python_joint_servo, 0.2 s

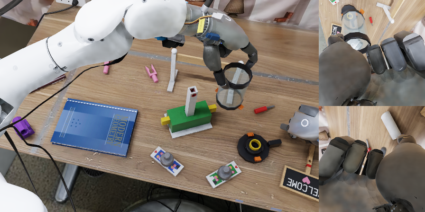R joints -32 -73 -45 -102 -80 29 -6, 527 -261 51, 45 -22 -86, -54 -84 -7, 34, tips -45 -142 236, -42 -184 234, -11 -138 135, 9 -142 131, 21 -151 119. L joints -1 53 47 -128 11 10 -56, 466 -12 352, -12 -13 -98, 86 -50 -4, 61, tips -61 138 231, -63 214 230, -18 148 133, 0 151 127, 13 162 117. Camera 28 57 903, 51 11 -86, 20 -98 0
right.servo_j([-0.564, -1.266, -0.781, -1.774, -1.391, 0.507, -0.099])
right.gripper.move(0.034)
right.move_thumb(-0.045, -0.142, 0.236)
right.move_index(-0.042, -0.184, 0.234)
right.move_middle(-0.011, -0.138, 0.135)
right.move_ring(0.009, -0.142, 0.131)
right.move_little(0.021, -0.151, 0.119)
left.servo_j([-0.009, 0.924, 0.824, -2.239, 0.185, 0.176, -0.980])
left.gripper.move(0.061)
left.move_thumb(-0.061, 0.138, 0.231)
left.move_index(-0.063, 0.214, 0.230)
left.move_middle(-0.018, 0.148, 0.133)
left.move_ring(0.000, 0.151, 0.127)
left.move_little(0.013, 0.162, 0.117)

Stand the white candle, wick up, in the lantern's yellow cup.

right.servo_j([-0.562, -1.250, -0.787, -1.751, -1.407, 0.504, -0.113])
right.gripper.move(0.037)
right.move_index(-0.042, -0.183, 0.234)
left.gripper.move(0.018)
left.move_thumb(-0.061, 0.137, 0.231)
left.move_index(-0.063, 0.213, 0.230)
